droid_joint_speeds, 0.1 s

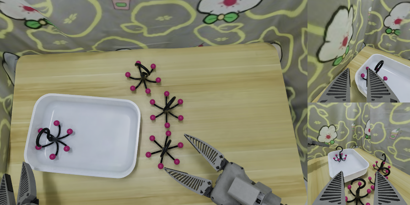R joints -116 -36 30 -154 33 -37 39, 360 -82 192, 54 75 -39, 81 -58 1, 90. L joints 132 -2 -8 -173 -30 45 37, 333 359 154, 78 38 -51, 48 -87 9, 50. Camera 365 -17 777, 23 -1 -97, -5 -100 0

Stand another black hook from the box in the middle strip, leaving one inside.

[0.04, -0.02, -0.05, 0.02, 0.00, -0.02, -0.02, 0.24, 0.00, 0.00, 0.00, 0.00, 0.00, 0.00, 0.00, 0.58]
